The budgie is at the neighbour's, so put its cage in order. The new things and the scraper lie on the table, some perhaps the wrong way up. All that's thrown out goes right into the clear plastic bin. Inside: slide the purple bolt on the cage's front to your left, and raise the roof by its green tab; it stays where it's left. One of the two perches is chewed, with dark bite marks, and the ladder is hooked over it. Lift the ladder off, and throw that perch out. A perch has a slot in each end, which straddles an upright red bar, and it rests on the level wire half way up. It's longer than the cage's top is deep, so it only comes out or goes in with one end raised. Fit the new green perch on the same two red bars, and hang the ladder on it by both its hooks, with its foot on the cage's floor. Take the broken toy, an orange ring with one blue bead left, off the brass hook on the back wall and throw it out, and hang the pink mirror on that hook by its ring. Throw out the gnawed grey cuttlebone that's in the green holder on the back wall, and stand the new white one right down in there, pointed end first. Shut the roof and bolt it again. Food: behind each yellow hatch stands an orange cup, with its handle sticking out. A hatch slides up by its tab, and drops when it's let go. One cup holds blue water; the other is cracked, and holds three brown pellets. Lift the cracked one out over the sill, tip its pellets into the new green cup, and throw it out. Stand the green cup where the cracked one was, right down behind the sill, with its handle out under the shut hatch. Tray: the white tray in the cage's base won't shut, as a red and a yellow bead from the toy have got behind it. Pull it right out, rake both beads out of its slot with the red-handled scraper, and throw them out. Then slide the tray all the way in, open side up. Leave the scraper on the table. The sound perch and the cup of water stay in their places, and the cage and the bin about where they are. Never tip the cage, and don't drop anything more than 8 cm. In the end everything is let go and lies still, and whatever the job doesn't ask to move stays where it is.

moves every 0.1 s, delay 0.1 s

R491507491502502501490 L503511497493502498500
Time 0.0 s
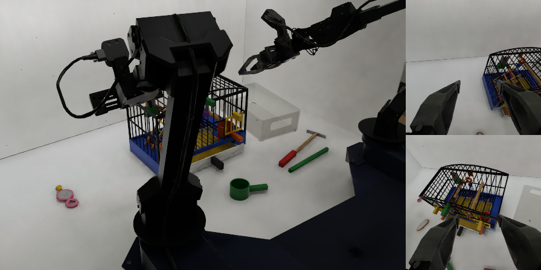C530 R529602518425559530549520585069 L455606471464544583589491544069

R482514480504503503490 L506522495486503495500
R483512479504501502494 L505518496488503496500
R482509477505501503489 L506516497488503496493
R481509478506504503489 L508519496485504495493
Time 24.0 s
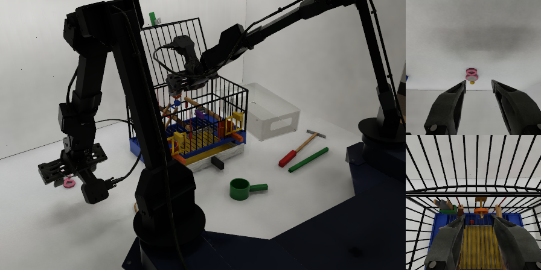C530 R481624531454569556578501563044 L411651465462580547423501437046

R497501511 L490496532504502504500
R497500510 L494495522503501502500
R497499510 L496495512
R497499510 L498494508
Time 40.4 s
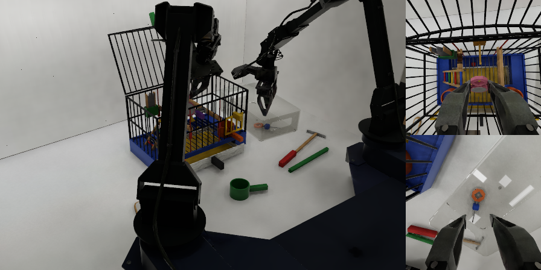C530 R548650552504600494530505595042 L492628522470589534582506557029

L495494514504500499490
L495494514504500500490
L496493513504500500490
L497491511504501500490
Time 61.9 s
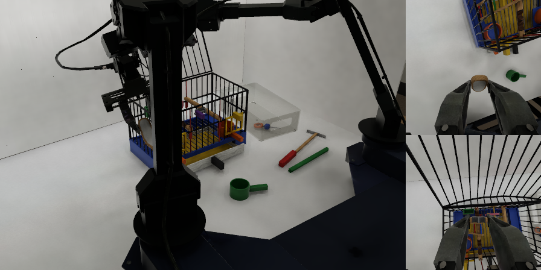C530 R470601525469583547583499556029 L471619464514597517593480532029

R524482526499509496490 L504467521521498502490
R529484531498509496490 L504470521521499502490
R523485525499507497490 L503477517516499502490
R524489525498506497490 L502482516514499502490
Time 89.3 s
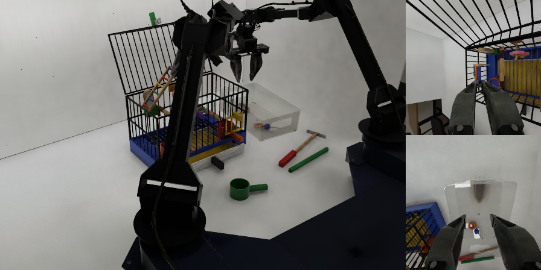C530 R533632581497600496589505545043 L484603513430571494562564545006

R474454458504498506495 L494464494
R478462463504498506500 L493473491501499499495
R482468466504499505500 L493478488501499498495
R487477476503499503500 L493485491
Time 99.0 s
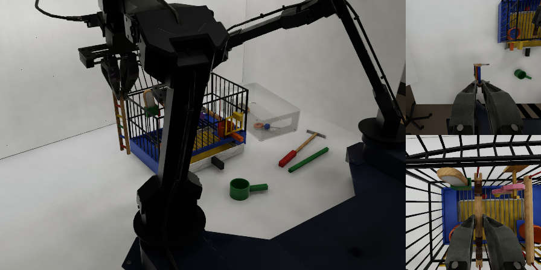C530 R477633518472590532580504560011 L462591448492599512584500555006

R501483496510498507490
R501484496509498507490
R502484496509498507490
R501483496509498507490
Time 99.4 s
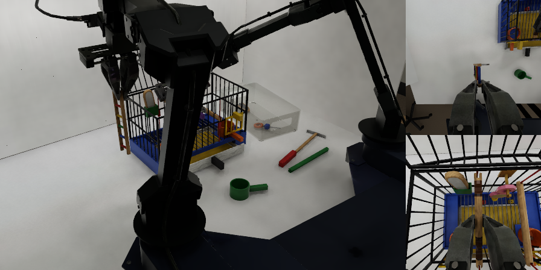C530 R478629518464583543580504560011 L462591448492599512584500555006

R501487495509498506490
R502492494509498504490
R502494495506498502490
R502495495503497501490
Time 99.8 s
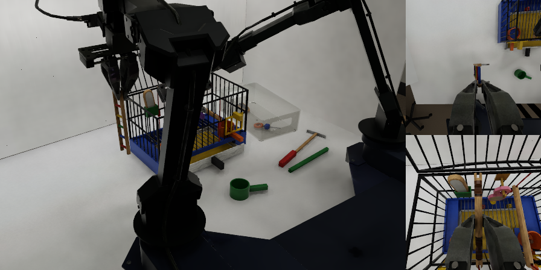C530 R478627517460577550580503560011 L462591448492599512584500555006

R501495496
R501494497
R502494497
R502495497
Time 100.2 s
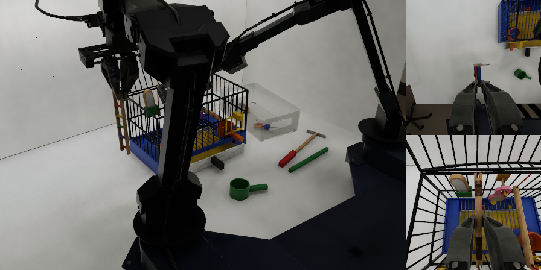C530 R478627517459576550579503561011 L462591448492599512584500555006

R501495497
R500497498
R501499499
R500500499
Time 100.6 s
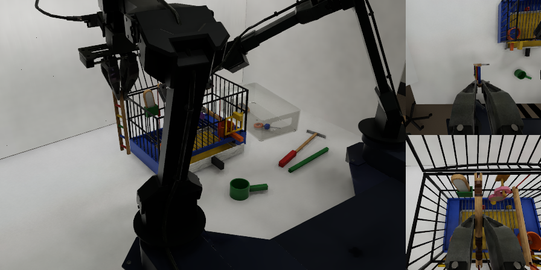C530 R479626516458576550578503562011 L462591448492599512584500555006

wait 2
R495490503503501503490
R490479508506501506490
R491476507505501506490
R493477505503500504490
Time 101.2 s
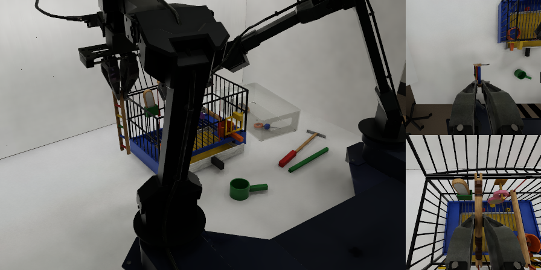C530 R478624517457573553579502562011 L462591448492599512584500555006

R495475502501501503490
R495472501
R496464500
R496457500
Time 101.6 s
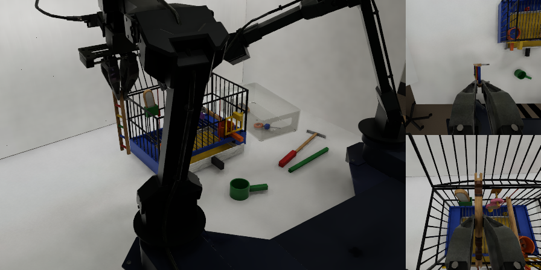C530 R478616518456571555579502561011 L462591448492599512584500555006

R498461501
R499468502
R502476505498500500490
R506481508497500499490
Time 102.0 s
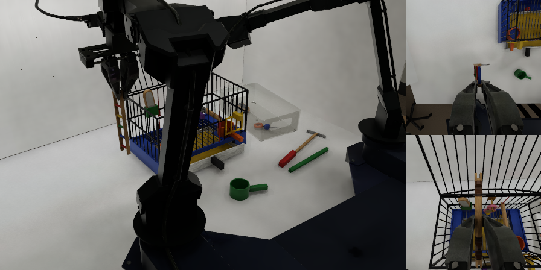C530 R478605518456571555579501562011 L462591448492599512584500555006

R513489512496500497490
R519495517496501497490
R527500521495501495490
R533503523494500493490
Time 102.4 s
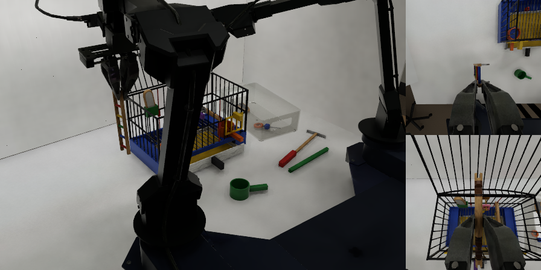C530 R483601521458575551577500563011 L462591448492599512584500555006

R535504525493499493490
R537506526493499493490
R535508525493500494490
R534510524493499494490
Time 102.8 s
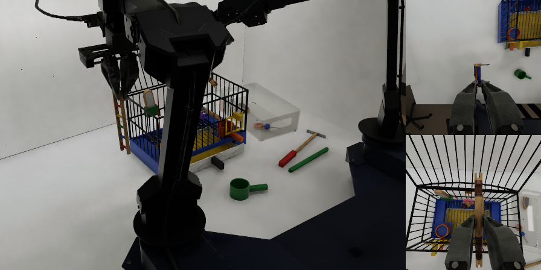C530 R495602528464582544575497566011 L462591448492599512584500555006

R534510524493499494490
R536511524493499494490
R526509518495500496490
R525511517495500497490
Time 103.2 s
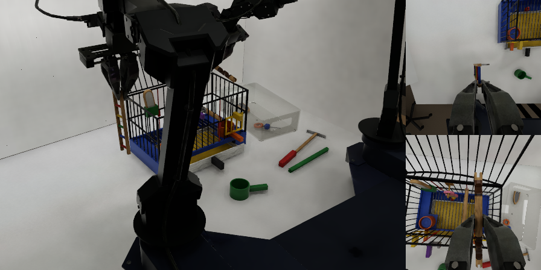C530 R508605537470588537573496568011 L462591448492599512584500555006

R527513518495498496490
R532514523494498496490
R526512520496500497490
R523516519495500498490
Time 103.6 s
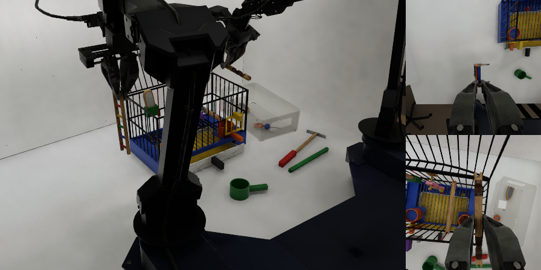C530 R516608542473591532570495571011 L462591448492599512584500555006

R523521519495498497490
R527526523494498497490
R522522520495499498490
R519528519495499498490
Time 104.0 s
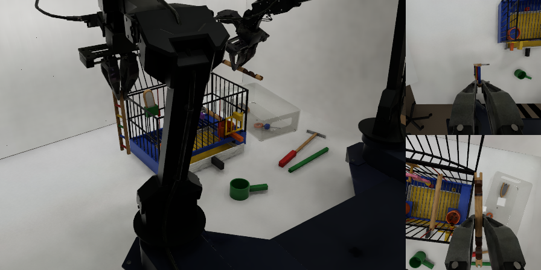C530 R526612549475593527567496574011 L462591448492599512584500555006

R517534519494497497490
R519538523494496497490
R517531520495498498490
R515532520495498498490
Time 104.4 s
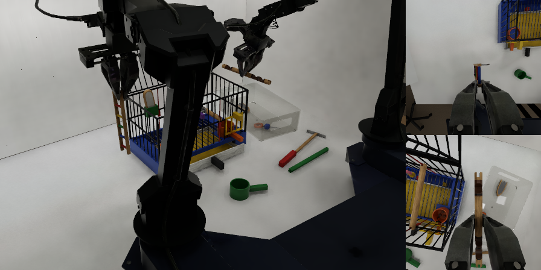C530 R531620554476595522562497578011 L462591448492599512584500555006

R513534523495496499490
R514538527495495499490
R510526524496498500490
R509528521497499501490
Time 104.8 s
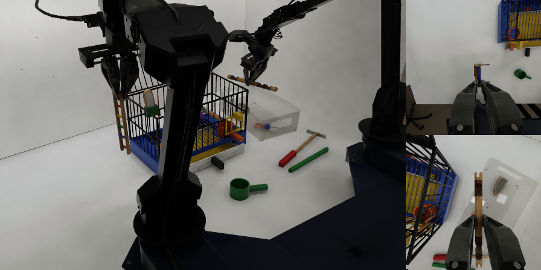C530 R537631561478596516557500582011 L462591448492599512584500555006

R508532520497497501490
R511538523496497501490
R510528518497499501490
R507525511497501501490
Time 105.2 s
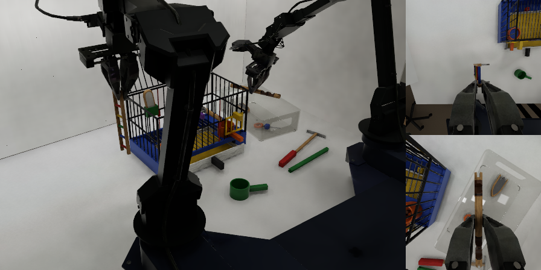C530 R539639566477597512552502586011 L462591448492599512584500555006

R504527504
R502528503
R503527503
R504528502
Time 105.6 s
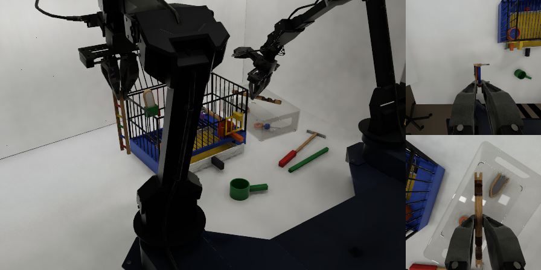C530 R540645567476596511551503586011 L462591448492599512584500555006

R503528500
R503524501
R503521501
R503520501
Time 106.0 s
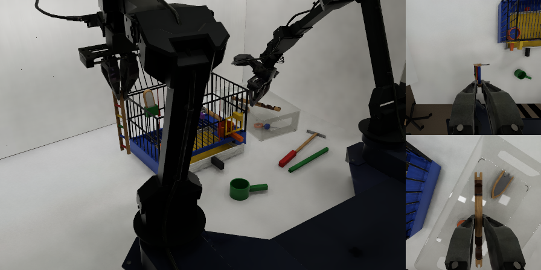C530 R540651567476596511551503586011 L462591448492599512584500555006

R503518502
R503518501
R503517502
R502517502
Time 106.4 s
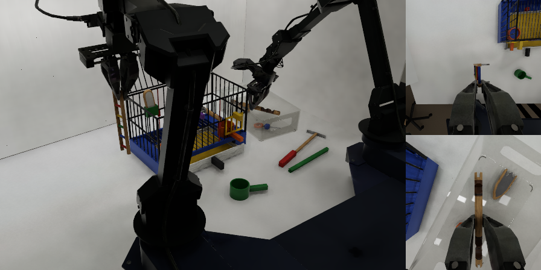C530 R540655567476597511551503586011 L462591448492599512584500555006

R503514501
R503511502
R502508502
R503508502500502500516
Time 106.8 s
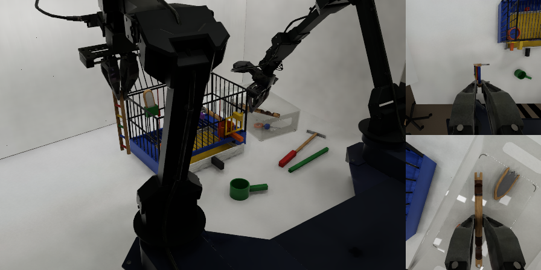C530 R540657567476597510551503586011 L462591448492599512584500555006

R503508502500502500516
R503508501499501500513
R503506500
R503504500
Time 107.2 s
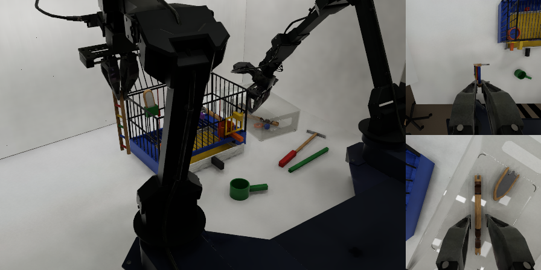C530 R540658568476597511552503586025 L462591448492599512584500555006

R501502500
hold
hold
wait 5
R499476500
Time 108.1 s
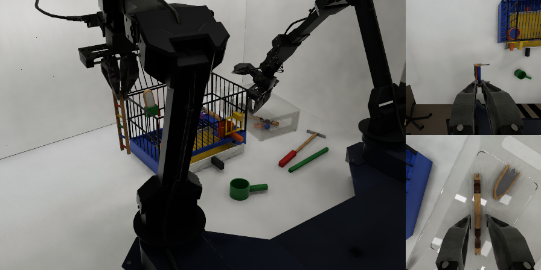C530 R541659568476597510552504585026 L462591448492599512584500555006

R497451501501500501500
R497438502503498502500
R497437505506496503500
R501455499504494501500
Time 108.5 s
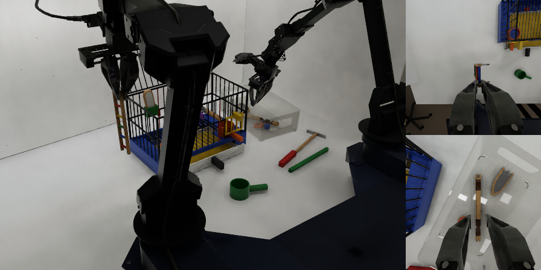C530 R541645566476597509550504586026 L462591448492599512584500555006

R504470492503492500500
R506481487502490500500
R508487483502488499500
R510490479501486498500
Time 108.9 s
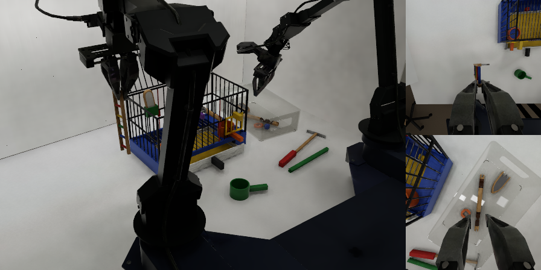C530 R543639563476597509540502591026 L462591448492599512584500555006

R510492474501484498500
R514495468501482497505
R517497465501481496505
R511497476501488498500
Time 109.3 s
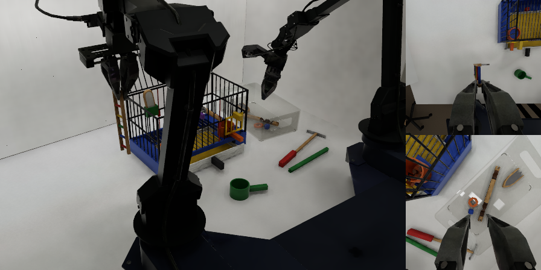C530 R547638553478597504520500598028 L462591448492599512584500555006

R511497474501488498500
R513498469501484497500
R511498475501486498500
R511498473500486498500
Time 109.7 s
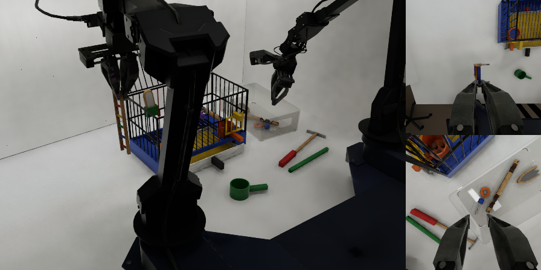C530 R552638544481598502503499600030 L462591448492599512584500555006

R513500466500483497500
R510499473500486498500
R511501471500486498505
R515504466500483497505
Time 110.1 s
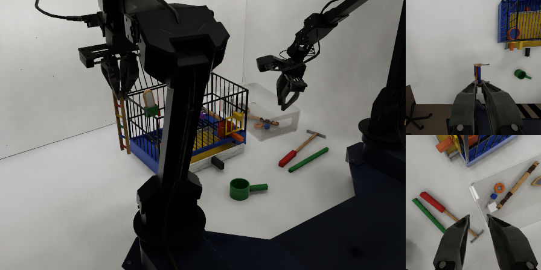C530 R557638534483599499486498599031 L462591448492599512584500555006

R510502473500486498500
R511504472500485497500
R515506467500483496500
R511505473500486497500
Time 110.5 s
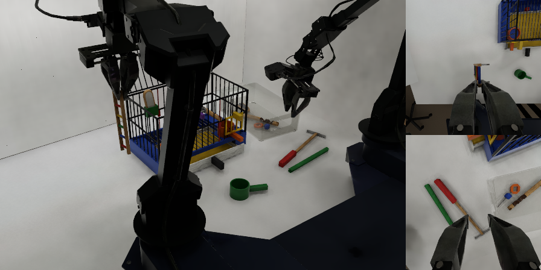C530 R563639523487599497465499594034 L462591448492599512584500555006

R512507472499485497500
R516508468499483497500
R512507473499486497500
R512508474499487497500
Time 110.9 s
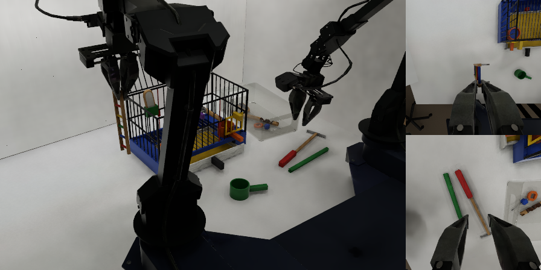C530 R567641513490599495450500586034 L462591448492599512584500555006

R511509475499487497500
R512509475499487498500
R509507481499490498500
R507508485498493498500
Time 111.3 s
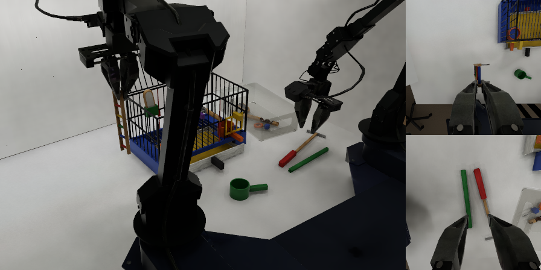C530 R571643507493600494439500579034 L462591448492599512584500555006

R505510487497494497500
R504511488497495497500
R503509491497497498500
R503509493498497498500
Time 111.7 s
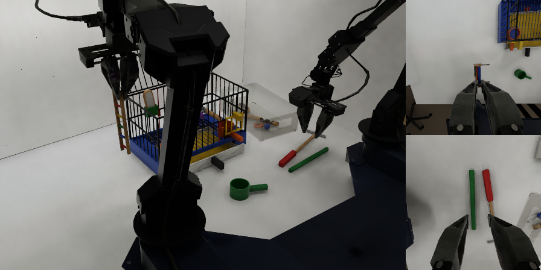C530 R572645504494600493435502576034 L462591448492599512584500555006

R502509494498498498500
R502509495
R501509495
R501510494498499499500
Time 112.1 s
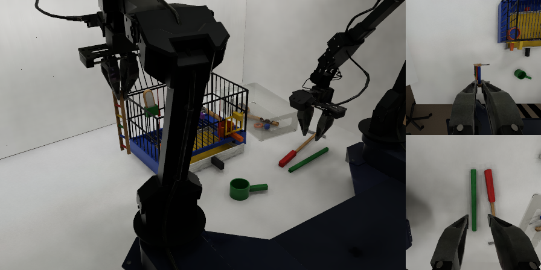C530 R573647503495600493434502575034 L462591448492599512584500555006

R501510494497499499500
R501508494497499499500
R501505495
R502504495
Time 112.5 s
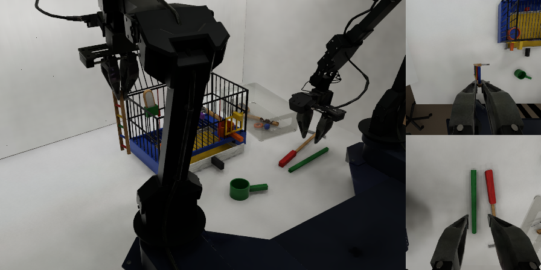C530 R572648503494600493434502575034 L462591448492599512584500555006

R502503496
R502503496
R502503496
R501503496
R501502497
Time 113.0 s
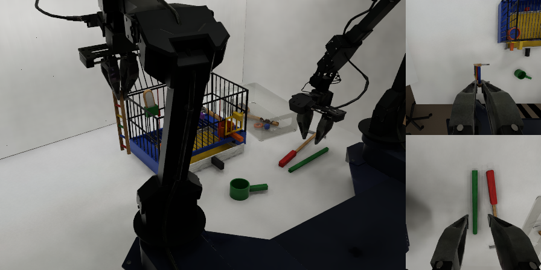C530 R573649503495600492434503575034 L462591448492599512584500555006

hold
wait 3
R500512499
R499522499
R499525499
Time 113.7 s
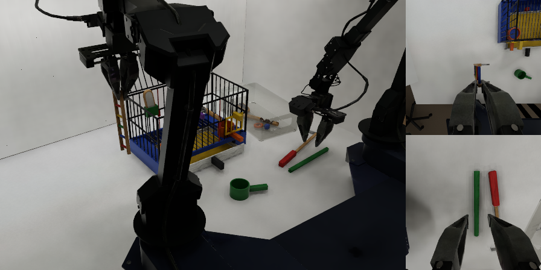C530 R573652502496599490433504575034 L462591448492599512584500555006

R500521499
R500517500
R500514499
R500509499
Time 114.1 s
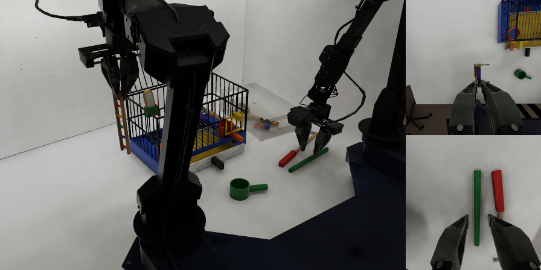C530 R572659502496599491434504575034 L462591448492599512584500555006

R500508499
R500508499
R500507500
R500507500
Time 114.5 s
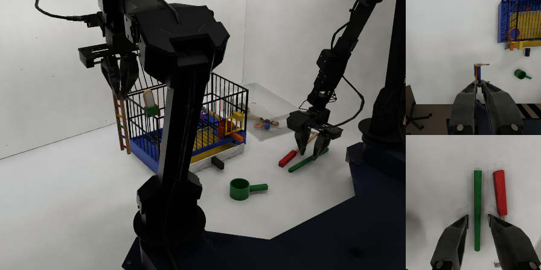C530 R572662502496599491434504575034 L462591448492599512584500555006

R500508500
R499508500
R499504500
hold
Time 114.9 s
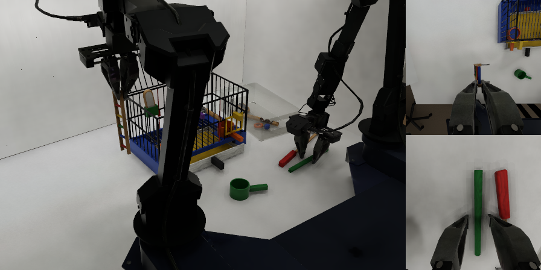C530 R572665501496599491434504575034 L462591448492599512584500555006

hold
hold
R501500500501499500465
R500500500501499500465
